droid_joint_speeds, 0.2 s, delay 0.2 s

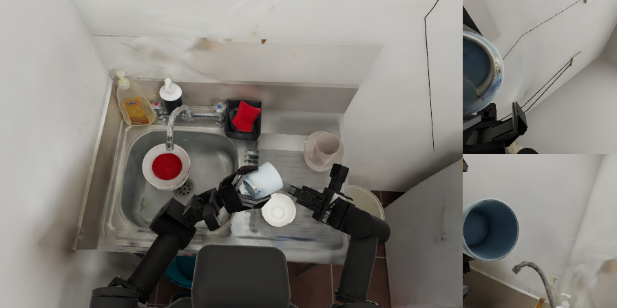R joints -2 -9 -15 -99 -57 78 67, 382 -114 332, 21 88 42, 46 29 -84, 107. L joints -1 15 -27 -97 -9 -36 -27, 381 -61 355, 34 -89 32, -67 -46 -58, 79. Camera 43 15 1332, 39 2 -92, 6 -100 1

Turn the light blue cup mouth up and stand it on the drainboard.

[-0.17, 0.31, -0.09, -0.03, -0.12, 0.39, -0.46, 0.00, 0.00, 0.00, 0.00, 0.00, 0.00, 0.00, 0.00, 0.64]
